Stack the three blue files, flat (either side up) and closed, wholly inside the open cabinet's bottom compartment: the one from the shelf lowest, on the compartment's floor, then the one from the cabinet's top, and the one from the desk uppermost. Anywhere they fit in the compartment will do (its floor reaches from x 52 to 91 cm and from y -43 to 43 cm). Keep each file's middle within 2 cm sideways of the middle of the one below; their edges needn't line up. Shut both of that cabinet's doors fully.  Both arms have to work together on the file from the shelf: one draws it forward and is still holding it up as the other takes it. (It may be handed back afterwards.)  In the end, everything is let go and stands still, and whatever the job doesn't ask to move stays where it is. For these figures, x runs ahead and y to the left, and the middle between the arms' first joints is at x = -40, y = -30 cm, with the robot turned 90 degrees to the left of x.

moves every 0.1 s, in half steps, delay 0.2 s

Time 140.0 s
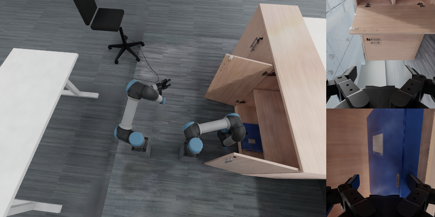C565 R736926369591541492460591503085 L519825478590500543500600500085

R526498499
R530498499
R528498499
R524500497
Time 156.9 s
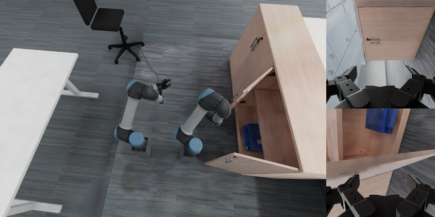C565 R663859421575565515437576487085 L519825478590500543500600500085

R524496477500504500500
R524496477
R525496477502504498500
R525494477
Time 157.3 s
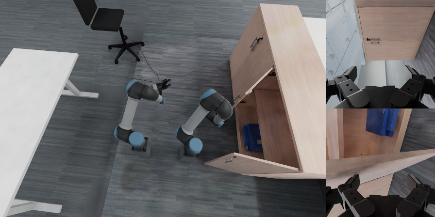C565 R667859418575565514436576488085 L519825478590500543500600500085

R524496477500504500500
R520498480
R520498482
R524496481500502500500
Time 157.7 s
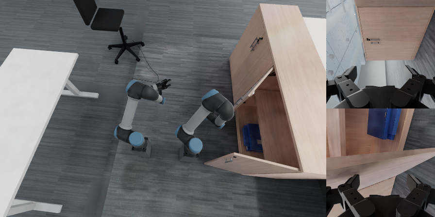C565 R671859414575564512436576489085 L519825478590500543500600500085

R526496481500504500500
R528496481
R528496483502504498500
R528496481
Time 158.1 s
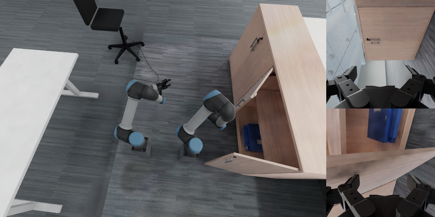C565 R675859411575565511436576490085 L519825478590500543500600500085

R528498483500504500500
R524498483
R524496485
R527494487500502498500
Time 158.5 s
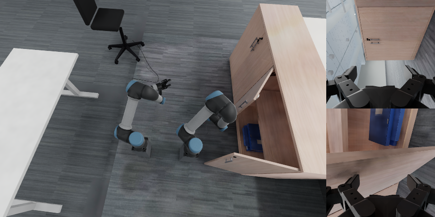C565 R681859407576565509436576492085 L519825478590500543500600500085

R531496486
R531496486500504498500
R530496484
R530496484500504500500
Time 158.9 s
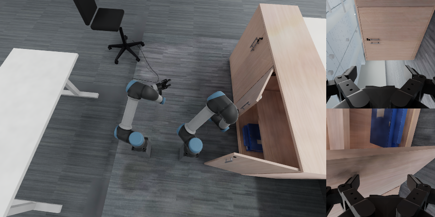C565 R686859405576564508436576493085 L519825478590500543500600500085

R530498484
R527500487500504500500
R527500489
R527500489500504500500
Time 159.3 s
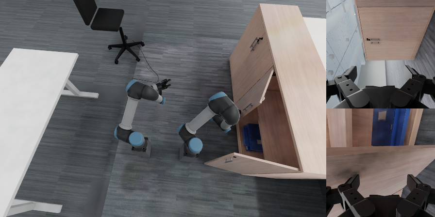C565 R691858402576564507436577494085 L519825478590500543500600500085

R531500488
R531500488500504500500
R531500488
R531500488500504500500
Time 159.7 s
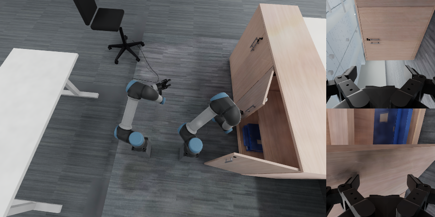C565 R696858400577564505436577496085 L519825478590500543500600500085

R531500488
R527500491
R527500491500502500500
R529502493500504500500
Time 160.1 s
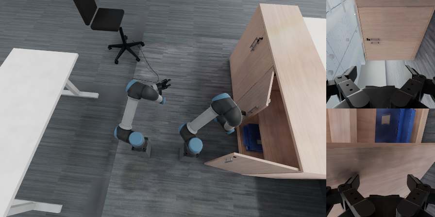C565 R701858398577564504436577497085 L519825478590500543500600500085

R533502492
R531502492500504502500
R531500492
R531500492500504500500
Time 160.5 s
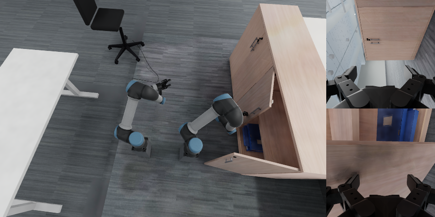C565 R707858397577564502436577498085 L519824478590500543500600500085

R533500492
R527500493
R528500495500502500500
R530500497500504500500
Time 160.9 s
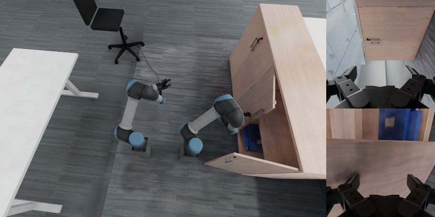C565 R712858396577564501436577499085 L519824478590500543500600500085

R534500496
R534500494500504502500
R532500494
R532500496500504500500
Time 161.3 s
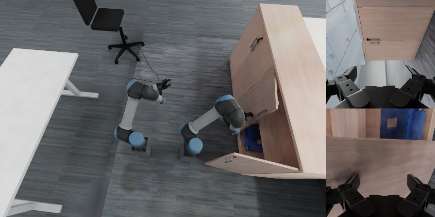C565 R718858395577564500436577501085 L519824478590500543500600500085

R524502497
R524502497
R526500497498502502500
R520500498
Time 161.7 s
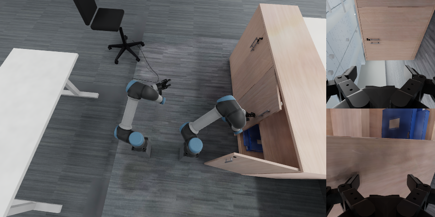C565 R723858394577564498436577502085 L519824478590500543500600500085

R520500498
R520502498500502500500
R518500498
R516500498
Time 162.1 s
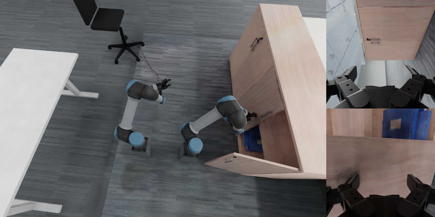C565 R728858394576565497436576502085 L519824478590500543500600500085

R518500498
R516500500
R508500499
R504500500
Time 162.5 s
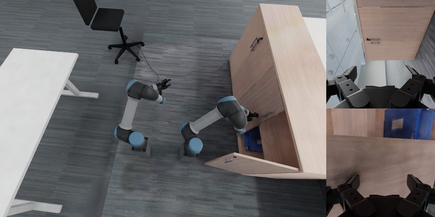C565 R731858394576564497436576503085 L519824478590500543500600500085

R498498500
R490496501
R484494502
R488492501
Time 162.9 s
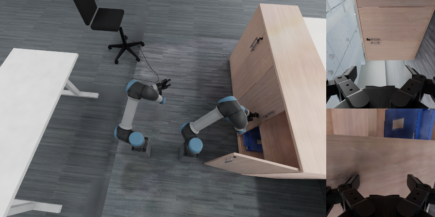C565 R731858394576565497435576503085 L519824478590500543500600500085

R490490501
R490488501
R488486501
R490486503
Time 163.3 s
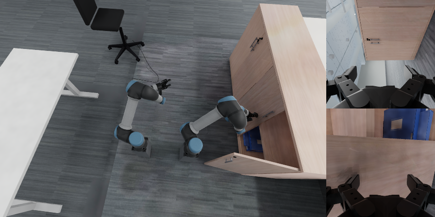C565 R729858394576565496435576502085 L519824478590500543500600500085

R490488503
R490490503
R490490501
R492490501
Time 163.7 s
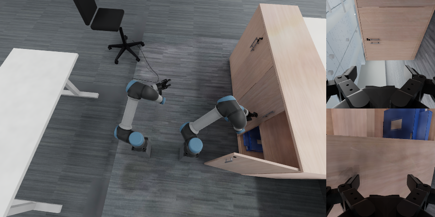C565 R727857394576565496435576502085 L519824478590500543500600500085

R492488501
R492490501
R492490503
R494490503
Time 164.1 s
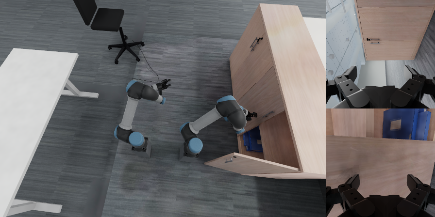C565 R726857394576565496435576502085 L519824478590500543500600500085

R494490503
R494490501
R492490501
R492490501
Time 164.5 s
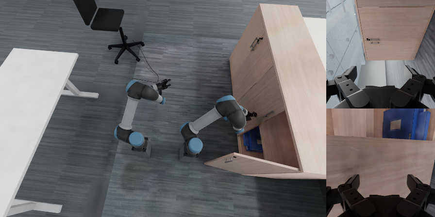C565 R725856394576565496435576502085 L519824478590500543500600500085

R492490501
R494490503
R494490503
R496492502
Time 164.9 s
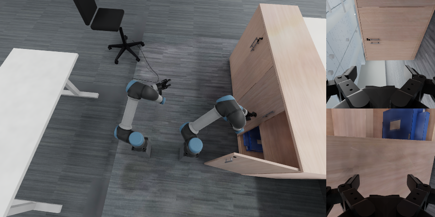C565 R724856394576565496435576502085 L519824478590500543500600500085

R498492500
R498492500
R498492500
R500494500
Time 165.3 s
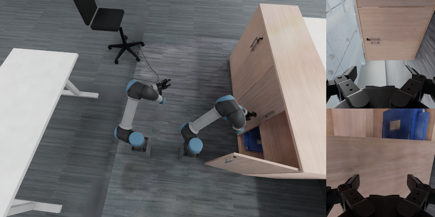C565 R724856394576565496435576502085 L519824478590500543500600500085

hold
hold
hold
R498490502
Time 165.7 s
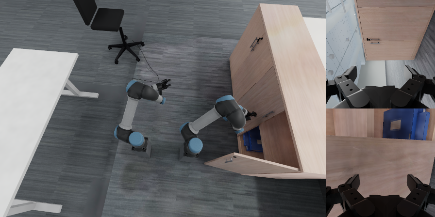C565 R724855395576565497435576502085 L519824478590500543500600500085

R493466507498492504500
R484432514497482508500
R468398518496470515500
R450376520496464517500
R429362516496458517500
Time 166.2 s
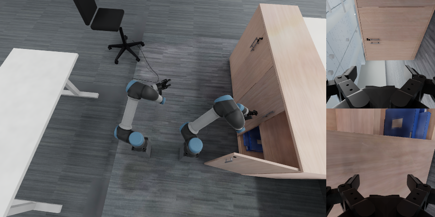C565 R721844397573568503432573495085 L519824478590500543500600500085

R413362514498456514500
R398368510498456514500
R392382507499458512500
R398402502501464510500
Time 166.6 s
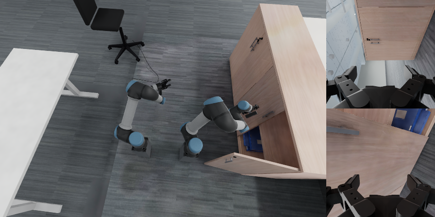C565 R709822400564574518429567477085 L519824478590500543500600500085

R415428500503472506500
R444458501500482504500
R474484499500492502500
R494500499
